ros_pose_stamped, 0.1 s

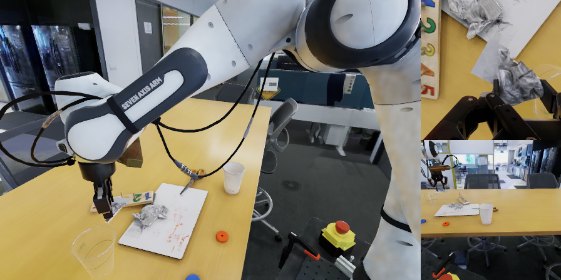R 592 309 138, 2 -2 -100, -89 45 -3, 49. Camera 115 451 547, 59 -68 -42, -74 -67 3
pose: {position: {x: 0.5921, y: 0.3086, z: 0.1375}, orientation: {x: -0.522, y: 0.853, z: -0.016, w: 0.002}}
gripper: {position: 0.0495}

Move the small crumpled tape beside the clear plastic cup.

pose: {position: {x: 0.5873, y: 0.3547, z: 0.1483}, orientation: {x: -0.482, y: 0.876, z: -0.003, w: -0.001}}
gripper: {position: 0.0097}
